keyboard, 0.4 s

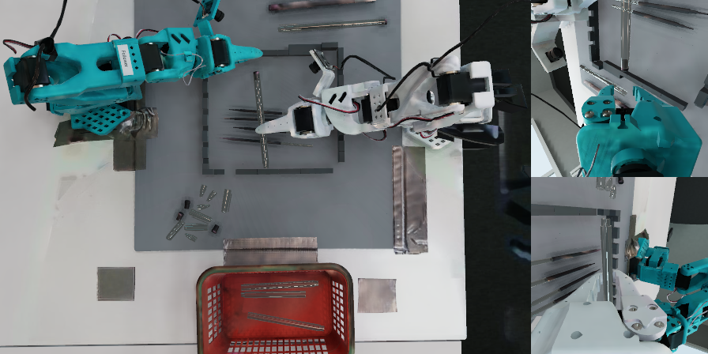R -18 802 78, -90 41 -11, -41 -91 -5, 8. L -35 802 178, 72 67 17, -67 74 -6, 21. Camera 865, -2 100 1, 100 2 0

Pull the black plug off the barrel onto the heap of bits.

R> x8 L> d6 f2 s11 k1 e2
